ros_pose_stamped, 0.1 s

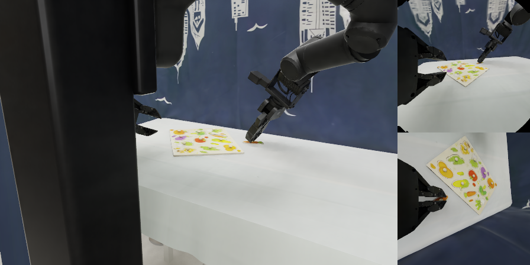R 419 -88 21, 9 54 -84, 99 -17 0, 12. L 161 129 94, 90 -17 -39, -38 7 -92, 39. Camera -516 -463 321, 81 52 -28, 54 -84 1
right_pose: {position: {x: 0.4185, y: -0.0879, z: 0.0213}, orientation: {x: -0.733, y: -0.619, z: -0.215, w: 0.185}}
right_gripper: {position: 0.0115}
left_pose: {position: {x: 0.1610, y: 0.1289, z: 0.0939}, orientation: {x: -0.531, y: 0.643, z: -0.426, w: 0.352}}
left_gripper: {position: 0.0390}

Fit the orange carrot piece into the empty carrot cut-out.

right_pose: {position: {x: 0.4176, y: -0.0868, z: 0.0283}, orientation: {x: -0.733, y: -0.619, z: -0.215, w: 0.185}}
right_gripper: {position: 0.0000}
left_pose: {position: {x: 0.1611, y: 0.1287, z: 0.0939}, orientation: {x: -0.531, y: 0.643, z: -0.426, w: 0.352}}
left_gripper: {position: 0.0400}
